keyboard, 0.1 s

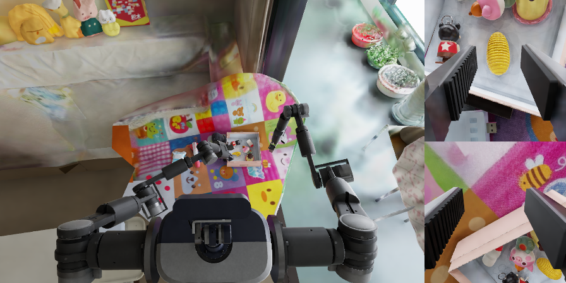R 314 1305 694, -1 100 0, -54 -1 -84, 51. L 88 1334 675, 47 83 31, 29 18 -94, 38. Camera 1417, -2 87 49, 100 2 0

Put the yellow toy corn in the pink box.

L> a2 r4 s2
